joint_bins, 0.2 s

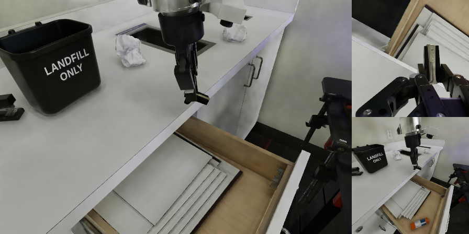R joints 10 22 6 -114 -2 127 4, 540 164 79, -17 -3 -98, -21 98 1, 28. Camera 433 543 349, 27 -71 -66, -94 -35 -1

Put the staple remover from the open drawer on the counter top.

124 149 124 161 127 118 120 0
